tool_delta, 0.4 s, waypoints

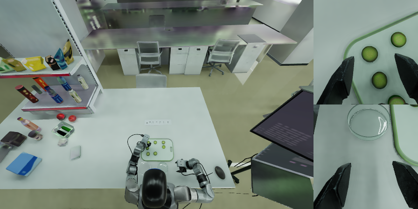R 138 1069 231, -71 70 0, 1 1 100, 57. L -111 1068 442, 28 78 57, 90 -1 -43, 57. Camera 1124, -2 76 64, 100 2 0

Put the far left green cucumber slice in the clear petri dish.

R500500500500500500499 L482495537500500501494
